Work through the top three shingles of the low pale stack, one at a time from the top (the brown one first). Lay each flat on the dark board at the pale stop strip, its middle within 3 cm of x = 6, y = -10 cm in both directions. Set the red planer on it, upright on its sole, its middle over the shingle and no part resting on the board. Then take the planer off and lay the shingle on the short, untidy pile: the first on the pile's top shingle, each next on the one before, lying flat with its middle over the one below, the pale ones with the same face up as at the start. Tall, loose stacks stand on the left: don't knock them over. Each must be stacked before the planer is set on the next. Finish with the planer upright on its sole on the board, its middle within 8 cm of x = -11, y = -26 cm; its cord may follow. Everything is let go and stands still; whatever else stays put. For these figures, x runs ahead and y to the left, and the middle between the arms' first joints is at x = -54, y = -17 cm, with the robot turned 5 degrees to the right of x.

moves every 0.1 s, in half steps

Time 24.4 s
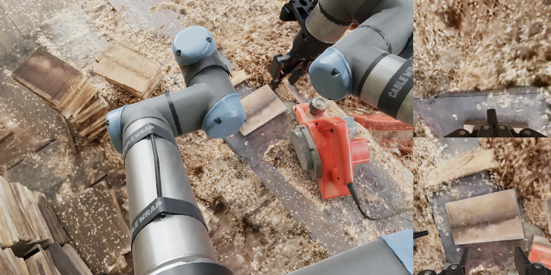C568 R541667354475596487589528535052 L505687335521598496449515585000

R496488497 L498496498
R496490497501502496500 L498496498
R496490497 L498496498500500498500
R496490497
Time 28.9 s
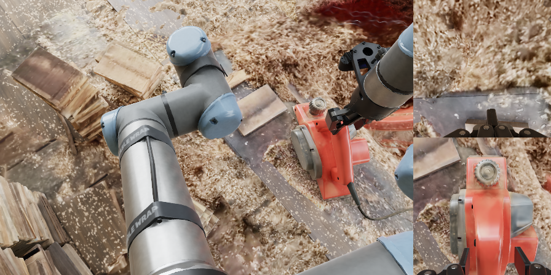C568 R572661321500600500598500520052 L504686335522597496450515585000

R498536500
R498538500
R498536500
R498536500
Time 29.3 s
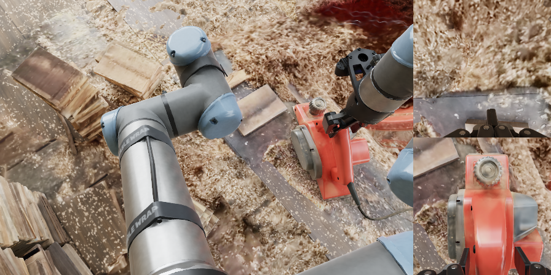C568 R572665321500600500598500520052 L504686335522597496450515585000

R498528500
R500524500
R500520500
R500516500
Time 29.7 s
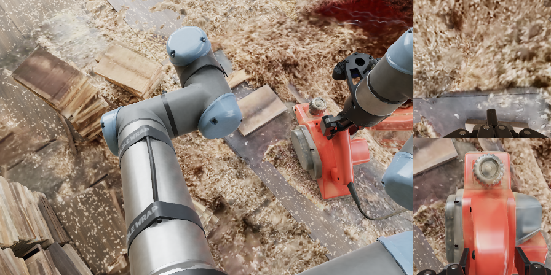C568 R572668321500600500598500520052 L504686335522597496450515585000

R500512500
R498508500
R498504500
R498502500500498500460
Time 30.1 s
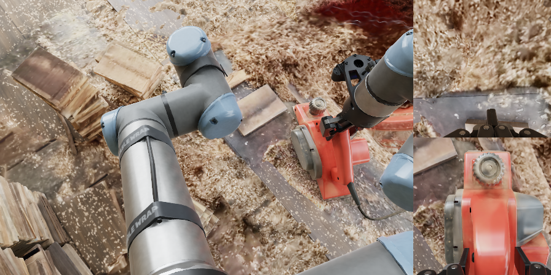C568 R572669321500600500598500520052 L504686335522597496450515585000

R500500500500498500460
R500500500500498500460
hold
R500500500500500500465
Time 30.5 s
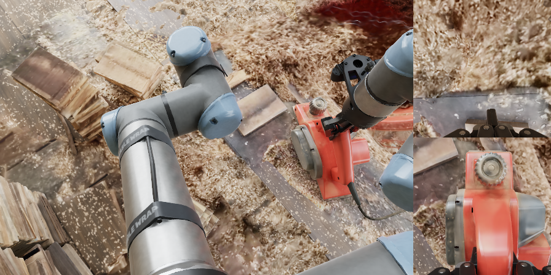C568 R571669321500600500598500521033 L504686335522597496450515585000

R502500500500500500468
R502494500500500500468
R502490500500500500468
R502478500
R502466500
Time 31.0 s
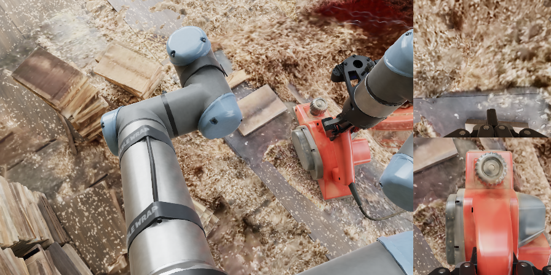C568 R572669320501600499598499521033 L504686335522597496450515585000

R500454502
R495444505
R495448505
R495458505
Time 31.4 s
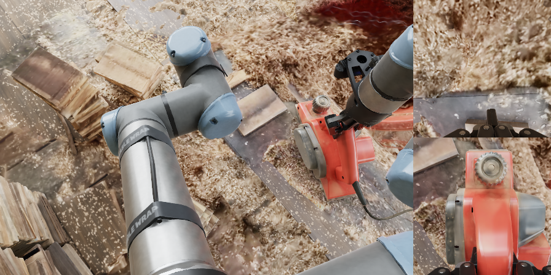C568 R572665320501600499598499521033 L504686335522597496450515585000

R495470505
R495478505
R497484506
R497486506
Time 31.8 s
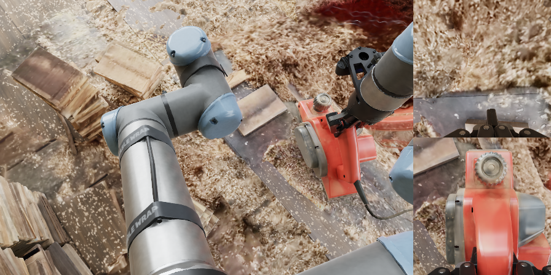C568 R572663320501600499598499521033 L504686335522597496450515585000

R497488504
R497488504
R495488503
R495488503
R495488503
R495490505
R495490505
R495490505
R495490505
R495490505
R486488511502498502490
R476488518
R467488524502494502490
R460490527502492502490
R465490522502494502490
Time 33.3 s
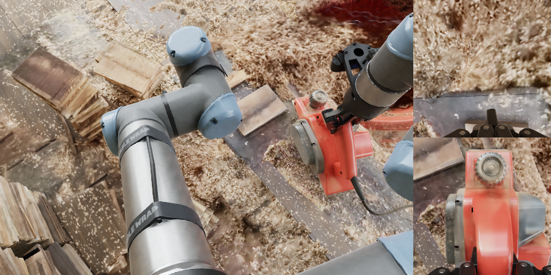C568 R569662323501600499597499523033 L504686335522597496450515585000

R465490524502492502490
R463490525502492502490
R460490527502492502490
R456490530502490502490
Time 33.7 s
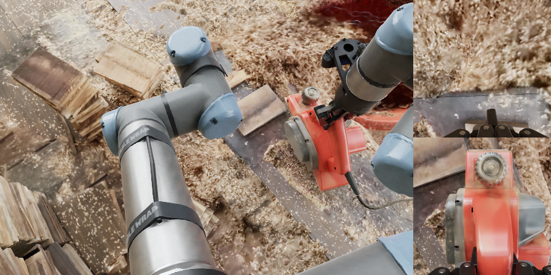C568 R565662325501600499596499526033 L504686335522597496450515585000

R465490524502492502490
R463490523502492502490
R463490525500492502490
R460488527500492502490
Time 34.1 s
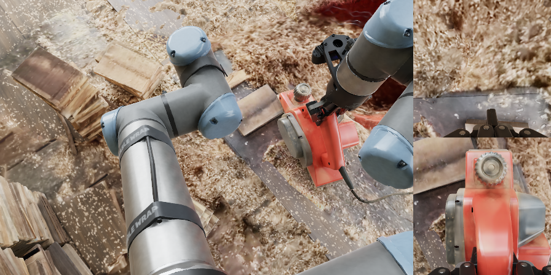C568 R561662328501600499595499530033 L504686335522597496450515585000

R456488530502492502490
R465488524502494502490
R463490523502494502490
R463490525502492502490
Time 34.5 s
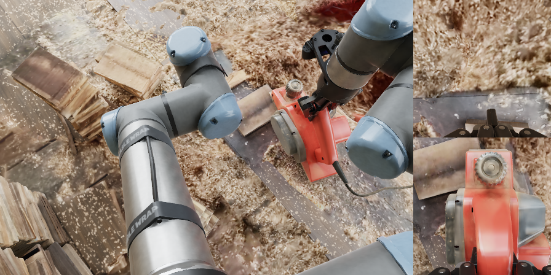C568 R558662330501600499595500532033 L504686335522597496450515585000

R460490527502492500490
R456488530502490500490
R465490524502492500490
R465488526502492502490
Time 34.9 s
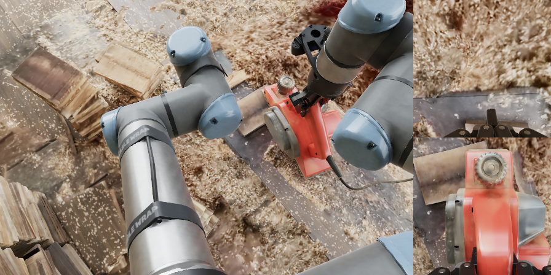C568 R553662333501600499593499536033 L504686335522597496450515585000

R463490525502492502490
R460488527502492502490
R456488528502492502490
R465488524502494502490
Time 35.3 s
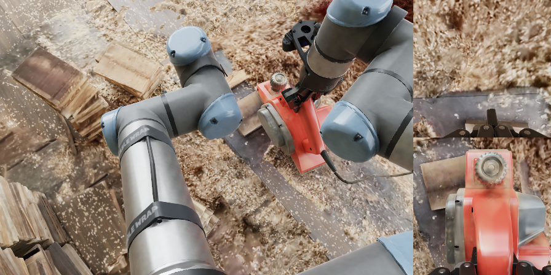C568 R549661336501600499592499539033 L504686335522597496450515585000

R463490523502492502490
R463490525502492502490
R460490527502492502490
R456488528502490502490
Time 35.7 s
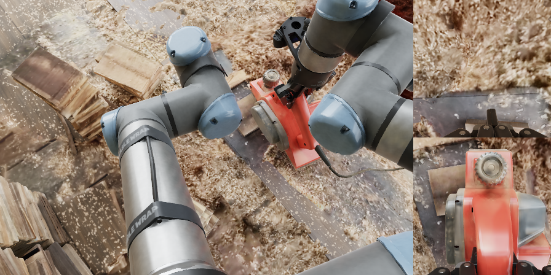C568 R545661339501600499591499542033 L504686335522597496450515585000

R465488524502492502490
R463490523502492502490
R463490525502492502490
R460490527502492502490
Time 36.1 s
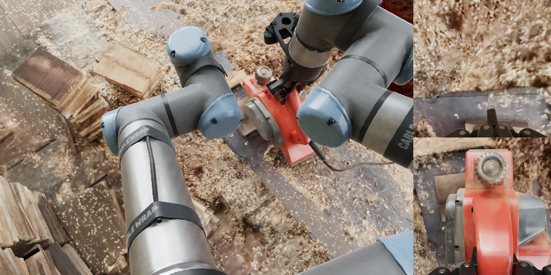C568 R541661341501600499589499546033 L504686335522597496450515585000

R456490528502492502490
R465490524502494502490
R465490524502494502490
R465490524502494502490
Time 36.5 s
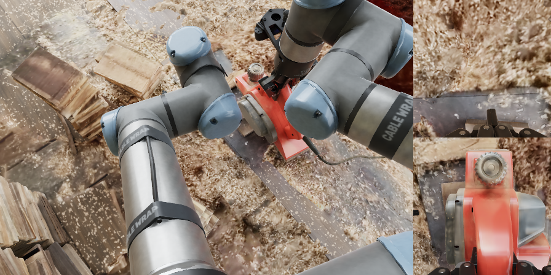C568 R537661344501600499588499548033 L504686335522597496450515585000

R465490524502492502490
R463490523502492502490
R465490522502492502490
R470490519502494502490
